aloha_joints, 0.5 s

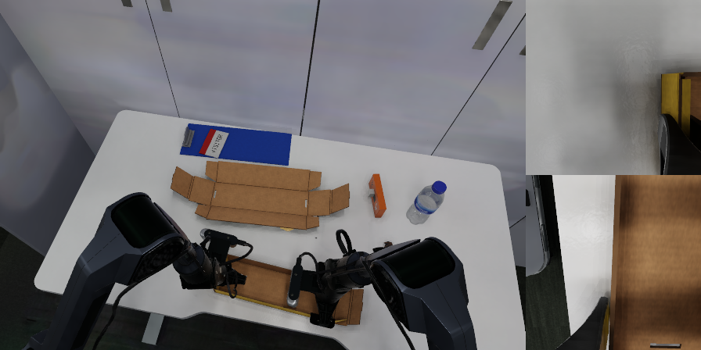R joints 33 136 -57 17 11 -73, 262 -108 15, 0 9 -100, 100 1 0, 93. L joints -38 133 -44 -49 -17 16, 278 141 26, 31 -1 -95, -6 -100 -1, 8. Camera 17 -16 958, 51 10 -85, 19 -98 0
[-0.668, 2.325, -0.762, -0.858, -0.303, 0.275, 0.08, 0.579, 2.380, -0.998, 0.290, 0.185, -1.270, 0.93]

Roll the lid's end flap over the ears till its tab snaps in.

[-0.668, 2.325, -0.762, -0.858, -0.303, 0.275, 0.00, 0.584, 2.380, -1.003, 0.238, 0.192, -1.213, 1.00]
